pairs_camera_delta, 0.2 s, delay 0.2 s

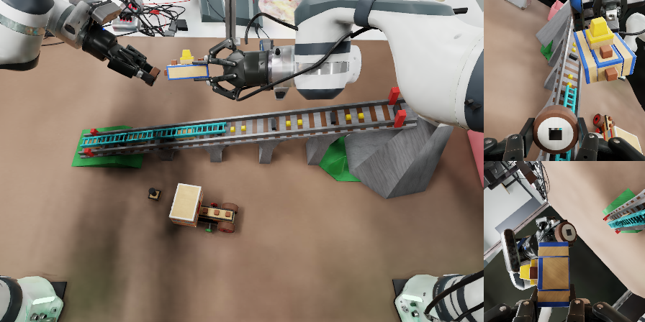R -100 -212 677, -98 -3 21, 6 93 37, 32. L -242 -230 769, 82 47 34, 1 57 -82, 51. Camera 847, 3 -45 -89

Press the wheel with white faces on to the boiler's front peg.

R: position x=+8 y=-5 z=-3 rotation rx=-6.8 ry=-0.6 rz=+7.1 grip=-31 | L: position x=+27 y=-1 z=-73 rotation rx=-15.3 ry=+8.3 rz=-27.3 grip=-40
